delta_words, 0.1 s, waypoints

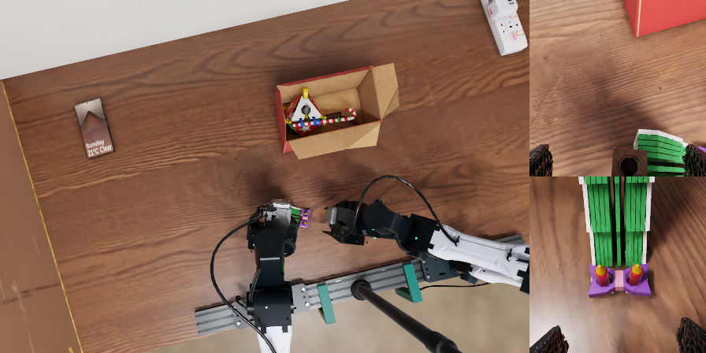R 162 968 10, -76 65 9, 13 1 99, 57. L 19 897 25, 5 69 72, 99 3 -10, 65. Camera 1043, 0 99 13, 100 0 0

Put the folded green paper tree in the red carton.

R left 4 up 2 away 1 tipaway 0 close 1 L right 5 down 22 away 4 tipaway 4 cw 2 tipright 2 close 1
